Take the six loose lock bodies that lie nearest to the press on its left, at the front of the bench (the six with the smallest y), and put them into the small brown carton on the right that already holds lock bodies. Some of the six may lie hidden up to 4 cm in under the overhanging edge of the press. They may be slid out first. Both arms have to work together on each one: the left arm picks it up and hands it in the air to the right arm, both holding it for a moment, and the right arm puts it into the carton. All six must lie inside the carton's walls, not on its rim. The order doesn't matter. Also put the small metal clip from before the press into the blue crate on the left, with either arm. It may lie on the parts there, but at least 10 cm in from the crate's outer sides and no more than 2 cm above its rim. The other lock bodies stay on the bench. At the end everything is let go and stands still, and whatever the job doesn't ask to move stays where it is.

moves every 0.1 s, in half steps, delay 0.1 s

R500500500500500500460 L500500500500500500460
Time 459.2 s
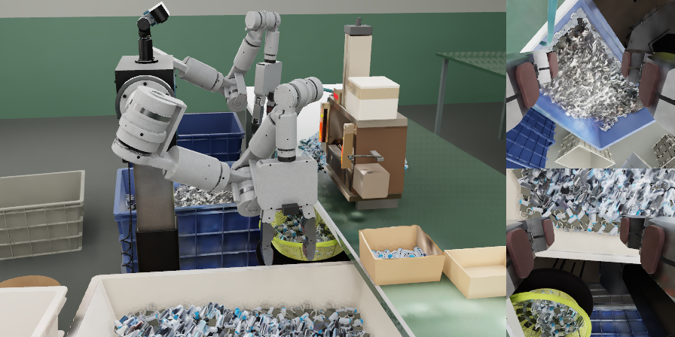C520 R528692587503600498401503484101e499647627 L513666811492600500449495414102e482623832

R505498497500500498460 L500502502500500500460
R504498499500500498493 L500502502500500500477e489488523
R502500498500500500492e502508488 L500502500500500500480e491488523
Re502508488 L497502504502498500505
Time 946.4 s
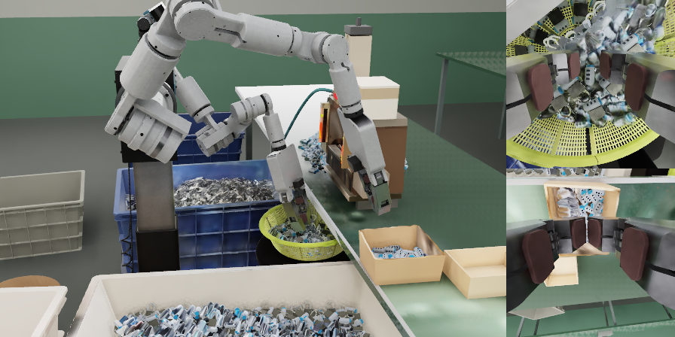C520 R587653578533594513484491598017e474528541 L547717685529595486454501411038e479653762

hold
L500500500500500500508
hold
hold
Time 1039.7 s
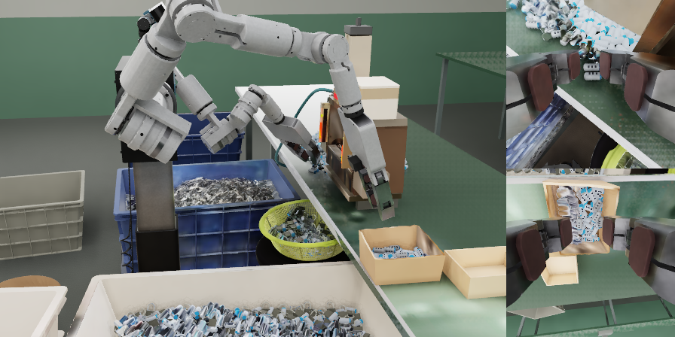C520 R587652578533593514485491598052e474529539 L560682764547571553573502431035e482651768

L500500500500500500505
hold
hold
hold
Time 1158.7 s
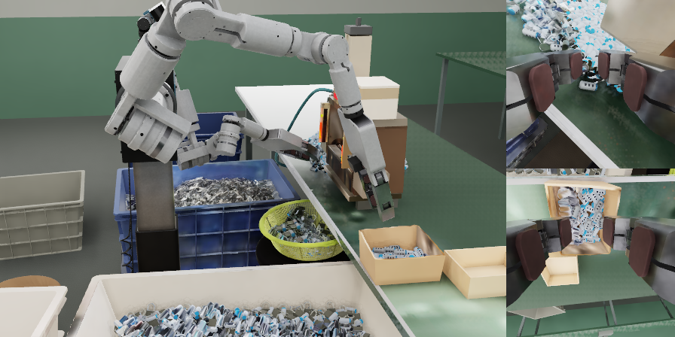C520 R587653578533593513485492598053e474528541 L562682771568548556571475434033e457676770

L500500500500500500508
hold
hold
L500500502500500500505
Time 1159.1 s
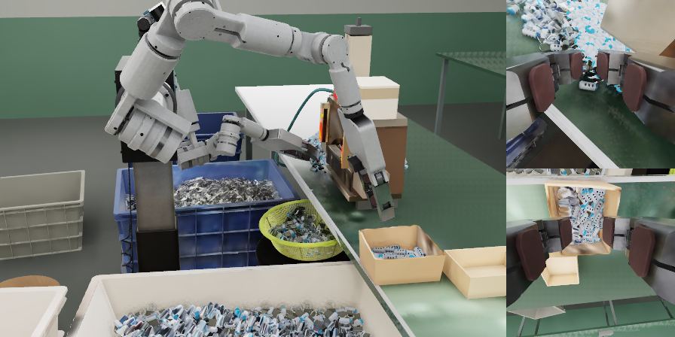C520 R587653578533593513485492598052e474528541 L562682771568548556571475434034e457676770

L500500500500500500505
hold
hold
L500500500500500500505
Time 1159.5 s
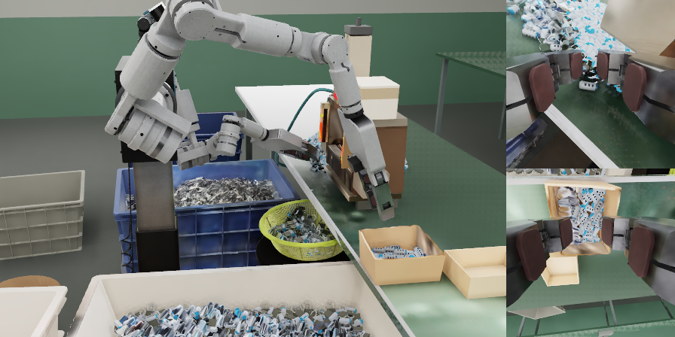C520 R587653578533593513485492598052e474528541 L562682771568548556571475434034e457676770

L500500500500500500505
hold
hold
L500502502500500500507
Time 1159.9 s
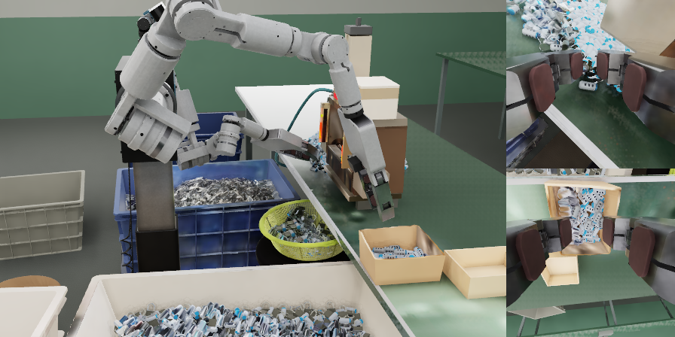C520 R587653578533593513485492598053e474528541 L562682771568548556571475434035e457676770

hold
hold
hold
L500500500500500500506
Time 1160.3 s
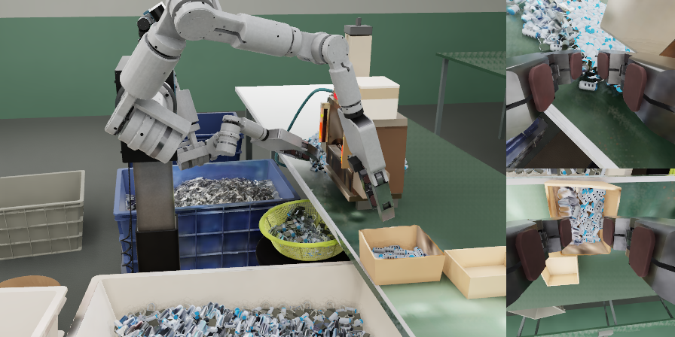C520 R587653578533593513485492598052e474528541 L562682771568548556571475434037e457676770

hold
hold
L500500500500500500506
hold
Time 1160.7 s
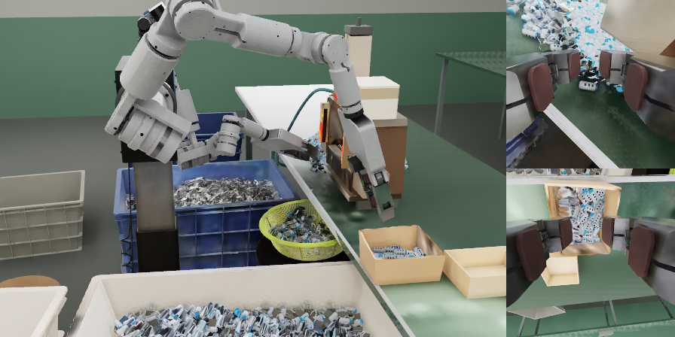C520 R587653578533593513485492598052e474528541 L562682771568548556571475434040e457676770

hold
hold
L500500500500500500509
hold
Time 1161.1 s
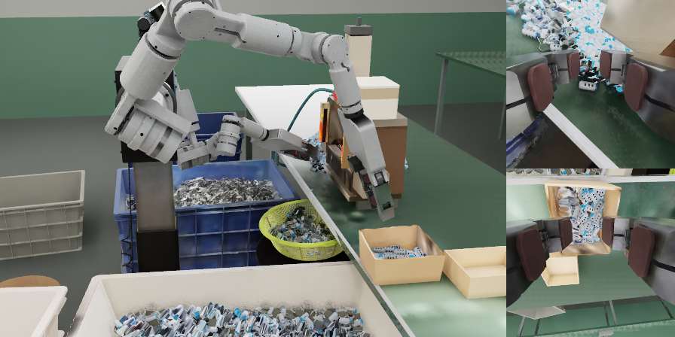C520 R587653578533593513485492598053e474528541 L562682771568548556571475434040e457676770

hold
L500500500500500500505
L500500500500500500505
hold
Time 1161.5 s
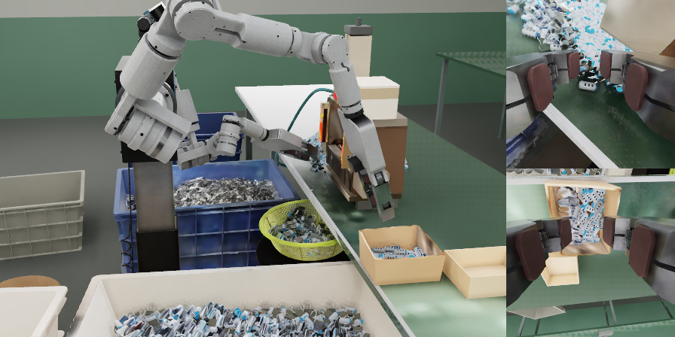C520 R587653578533593513485492598053e474528541 L562682771568548556571475434040e457676770

hold
L500502500500500500486
L500504500500500500484
L504510501499502510500
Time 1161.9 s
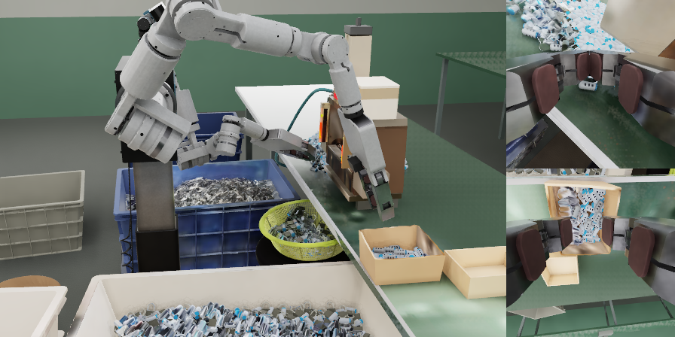C520 R587653578533593513485492598052e474528541 L562682771568548555571475434018e457676769

L506518501499504522500e507488469
L508516499498504526500e513480464
L506520499496502526500
L506514501498502512500
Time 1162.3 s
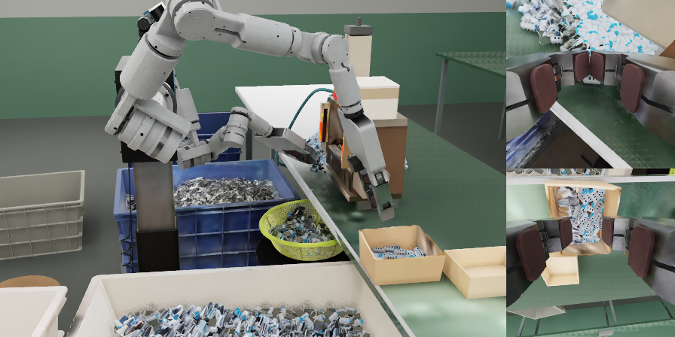C520 R587653578533593513485492598053e474528541 L562686771561559554573486433017e458674765

L506512501
L504510501
L500510500
L498508500e507498509
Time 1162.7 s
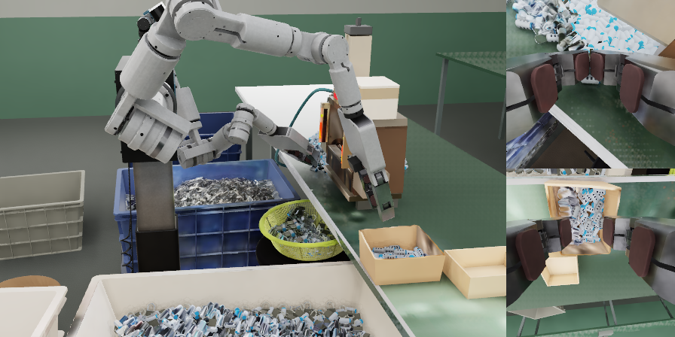C520 R587653578533593513485492598053e474528541 L564688771560561553572488432017e460672764

L500508500e508498511
L502504500
L500506502
L493504495
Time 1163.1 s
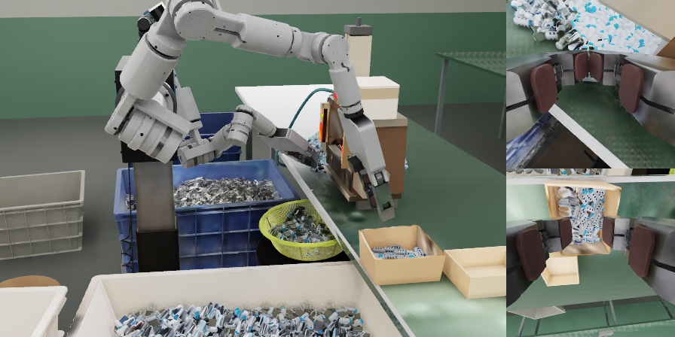C520 R587653578533593513485492598052e474528541 L564688771560560553572488432017e461672766

L485502490
L482502487
L482502487
L482502487
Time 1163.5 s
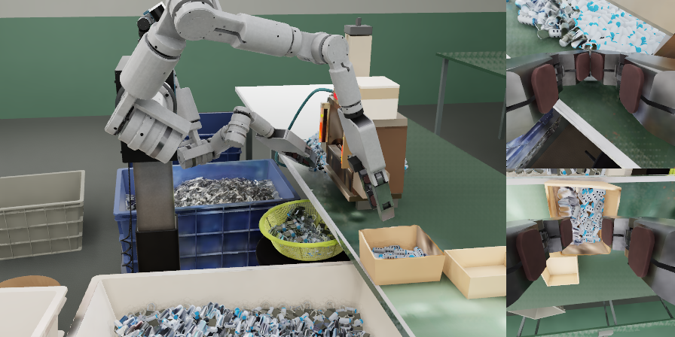C520 R587653578533593513485492598052e474528541 L561689770560560553572488432017e460673765

L482502487
L482502487
L482502487
L489504492
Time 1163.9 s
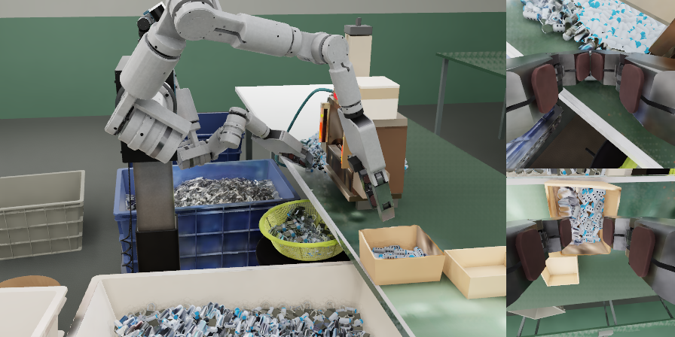C520 R587653578533593513485492598053e474528541 L558689767560560553572488432017e458674763

L491502493
L487502490
L487502490
L494500497
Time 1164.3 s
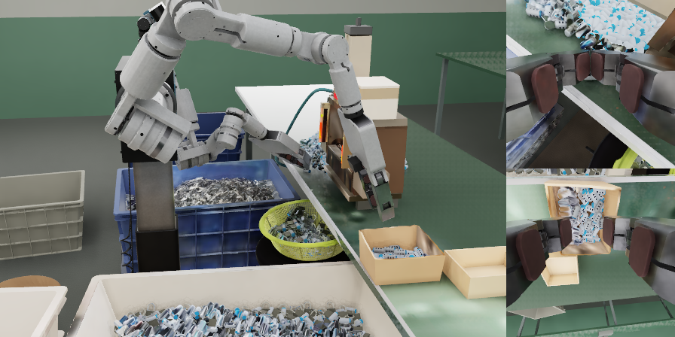C520 R587653578533593513485492598052e474528541 L555689765560560553572488432017e457674762

L498498500
L500490500e500496488
L500482500e502494484
L499478496500498500521
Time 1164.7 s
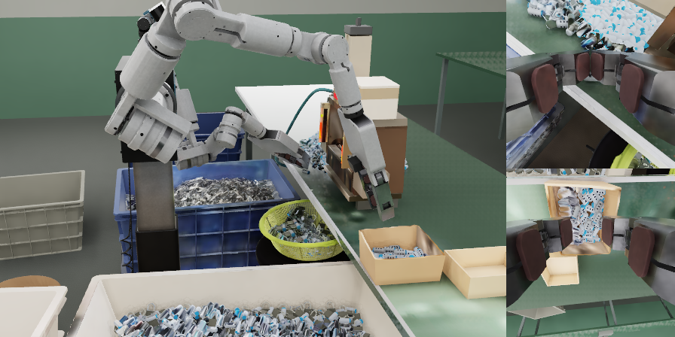C520 R587653578533593513485492598052e474528541 L555688765559560553572488432017e457674761

L501474496500500500521
L501480496500500500505
L501488496
L501490496
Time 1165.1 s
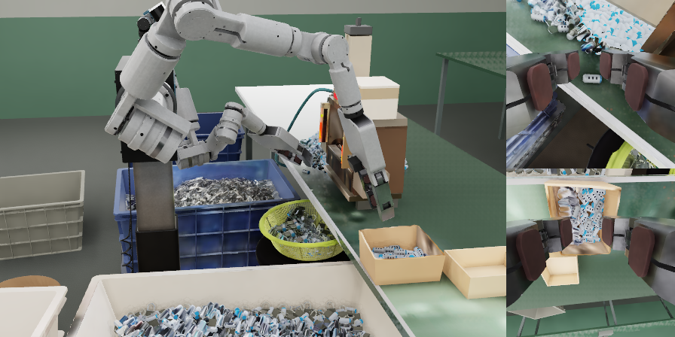C520 R587653578533593513485492598053e474528541 L554685764559561553573489432037e458672758

L500496498
L500500498500500500508
hold
hold
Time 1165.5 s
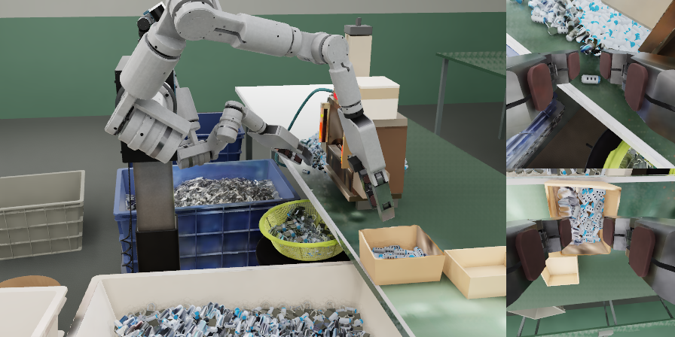C520 R587653578533593513485492598053e474528541 L554684764559561553573489432038e459671758

hold
L500500500500500500506
hold
hold
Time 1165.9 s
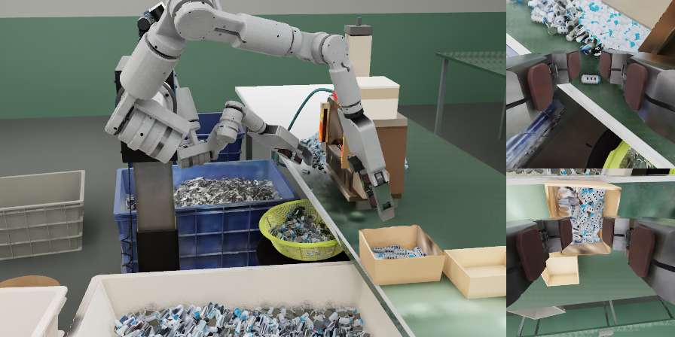C520 R587653578533593513485492598051e474528541 L554684764559561553573489432039e459671758

hold
L502500500500500500508
hold
hold
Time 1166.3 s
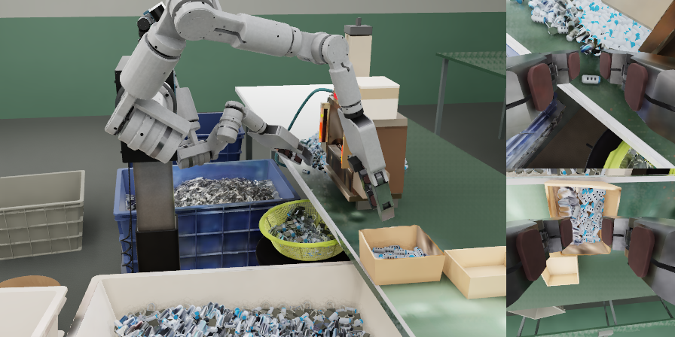C520 R587653578533593513485492598052e474528541 L554684764559561553573489433038e459671758

hold
L500500500500500500508
hold
hold
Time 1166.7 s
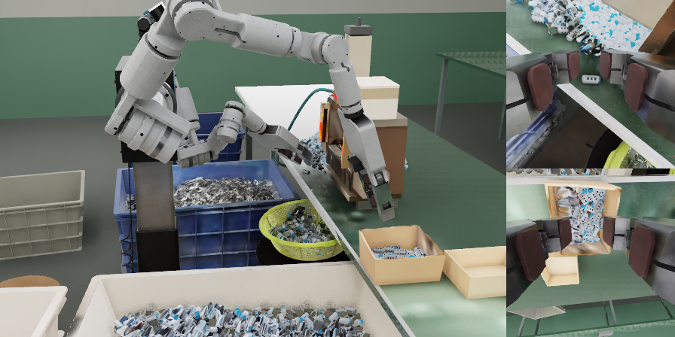C520 R587653578533593513485492598053e474528541 L554684764559561553573489433039e459671758

hold
L500500500500500500507
hold
hold
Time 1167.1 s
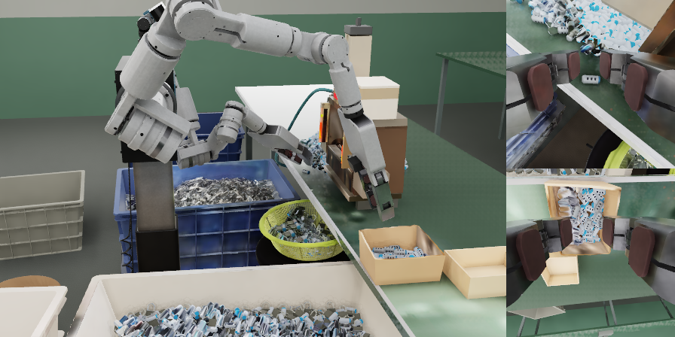C520 R587653578533593513485492598052e474528541 L554684764559561553573489433037e459671758

hold
L500500500500500500509
hold
hold
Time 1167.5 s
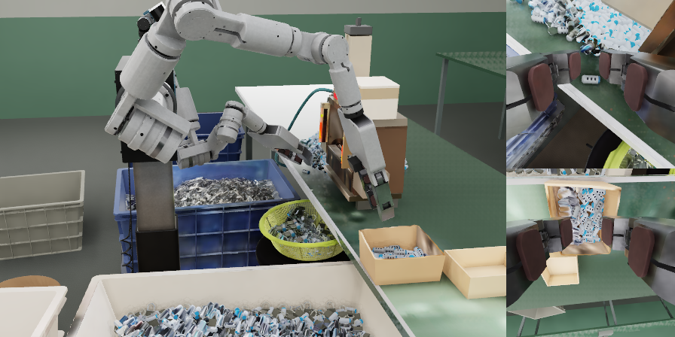C520 R587653578533593513485492598052e474528541 L554684764559561553573489433034e459671758

L500500500500500500508
hold
hold
hold
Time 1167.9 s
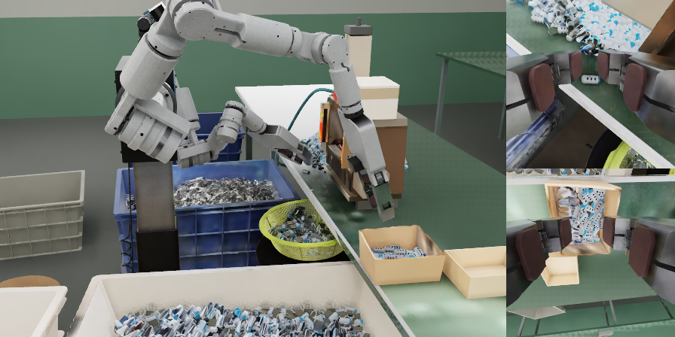C520 R587653578533593513485492598053e474528541 L554684764559561553573489433032e459671758

L500500500500500500507
hold
hold
L500500500500500500505
